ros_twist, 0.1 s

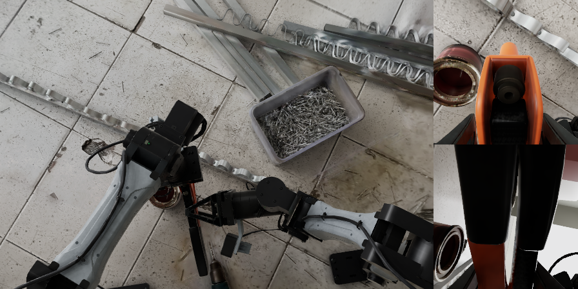R 172 81 143, 4 98 -17, -15 18 97, 37. L 249 92 160, -4 -14 -99, 4 -99 14, 49. Camera 109 42 1049, 21 -3 -98, -15 -99 0

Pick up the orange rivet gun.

right_twist: {linear: {x: 0.000, y: 0.000, z: 0.000}, angular: {x: 0.00, y: 0.00, z: 0.00}}
right_gripper: {position: 0.000}
left_twist: {linear: {x: 0.000, y: 0.000, z: 0.000}, angular: {x: 0.00, y: 0.00, z: 0.00}}
left_gripper: {position: 0.048}
